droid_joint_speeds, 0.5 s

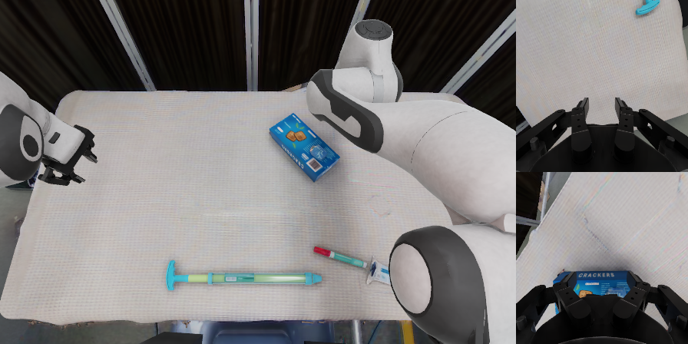R joints -4 39 11 -89 -8 126 11, 702 -193 121, 0 0 -100, -72 -69 0, 84. L joints 10 -3 10 -133 1 129 82, 471 418 226, 0 -1 -100, -95 31 0, 44. Camera 233 3 870, 37 1 -93, 6 -100 1

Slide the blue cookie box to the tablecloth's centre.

[0.03, 0.20, -0.04, 0.00, -0.03, 0.20, 0.02, 0.01, 0.00, 0.00, 0.00, 0.00, 0.00, 0.00, 0.00, 0.48]
